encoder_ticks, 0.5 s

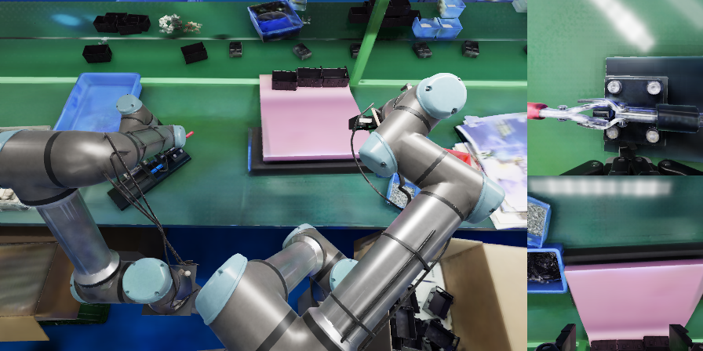R joints 45 -127 111 -95 -69 -41, 375 -333 424, 48 3 -88, -1 100 3, 87. L joints 90 -66 112 -145 -98 -48, 588 374 39, 16 -15 -98, -72 66 -22, 0. Camera -122 -46 1039, 49 1 -87, 1 -100 0
2561,605,3315,972,1262,1583,87,3073,1302,3320,393,928,1504,0

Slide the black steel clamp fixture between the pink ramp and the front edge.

2561,605,3315,972,1262,1583,87,3038,1270,3364,376,933,1474,0
